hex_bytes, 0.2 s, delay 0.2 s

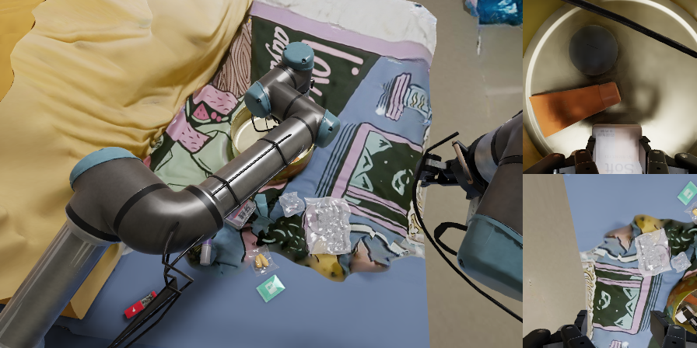R 306 526 282, 9 95 31, -95 -1 31, 68. L 89 894 659, 1 100 2, -43 -1 90, 46. Camera 914, 0 86 50, 100 0 0

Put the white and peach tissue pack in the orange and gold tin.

800800800800800800376802800805800800800EFC
